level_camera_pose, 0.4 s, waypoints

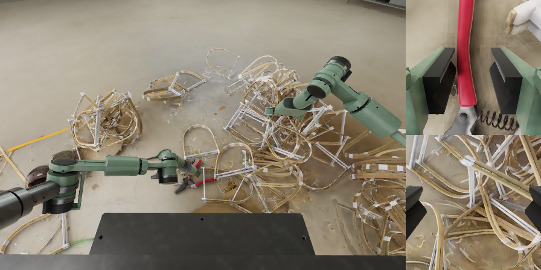R 337 581 619, 8 82 56, 99 0 -14, 75. L -47 879 520, 23 90 36, 85 0 -53, 28. Base. Camera 899, 0 75 66, 100 0 0
R584645405508582556599500486075 L488720380523590536585500447028 B500500500

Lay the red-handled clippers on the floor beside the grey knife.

R584645405508582556599500485075 L487720380523591536585499448030
